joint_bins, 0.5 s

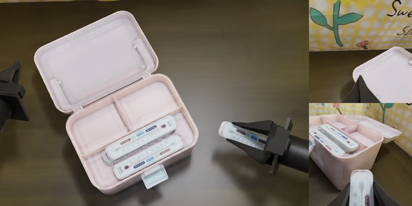R joints 24 -26 4 111 -4 6 57, 373 -117 139, 33 91 -26, 94 -29 16, 29. L joints -28 9 11 -122 19 30 13, 462 288 191, 91 -19 -37, -13 -97 19, 0. Camera 159 23 1048, 28 1 -96, 5 -100 0

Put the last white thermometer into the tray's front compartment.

119 119 152 145 151 123 142 0 129 136 147 157 163 102 177 0
